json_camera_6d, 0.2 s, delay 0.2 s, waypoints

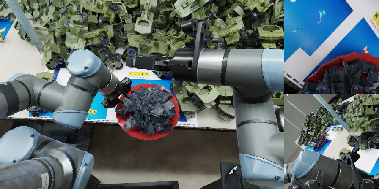R -17 -84 498, -86 -13 50, 51 -11 85, 52. L -72 17 760, 24 31 92, 68 -73 6, 25. Camera 731, -1 -53 -85
{"right": {"position": [-0.017, -0.084, 0.498], "rotation": [0.059, -0.985, -0.165, 0.514, -0.112, 0.851], "gripper": 0.052}, "left": {"position": [-0.072, 0.017, 0.760], "rotation": [-0.689, -0.613, 0.386, 0.683, -0.728, 0.062], "gripper": 0.025}}

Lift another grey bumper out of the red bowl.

{"right": {"position": [-0.017, -0.084, 0.498], "rotation": [0.059, -0.984, -0.168, 0.515, -0.114, 0.850], "gripper": 0.052}, "left": {"position": [-0.069, 0.020, 0.768], "rotation": [-0.686, -0.615, 0.389, 0.685, -0.726, 0.062], "gripper": 0.025}}
